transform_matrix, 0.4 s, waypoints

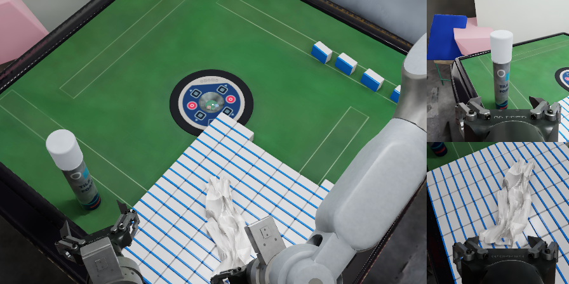R 308 -150 54, 42 -5 -91, -29 -95 -8, 91. L 531 -15 165, 80 -29 -53, -34 -94 0, 90. Camera 137 76 987, 36 -36 -86, -70 -72 0
right matrix: 0.860 -0.291 0.420 0.308 -0.297 -0.953 -0.054 -0.150 0.416 -0.078 -0.906 0.054; gripper: 0.091
left matrix: 0.494 -0.341 0.800 0.531 -0.181 -0.940 -0.289 -0.015 0.851 -0.002 -0.526 0.165; gripper: 0.090

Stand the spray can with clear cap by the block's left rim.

right matrix: 0.858 -0.290 0.425 0.310 -0.296 -0.954 -0.052 -0.151 0.420 -0.082 -0.904 0.110; gripper: 0.092
left matrix: 0.494 -0.341 0.800 0.531 -0.181 -0.940 -0.288 -0.015 0.850 -0.003 -0.526 0.165
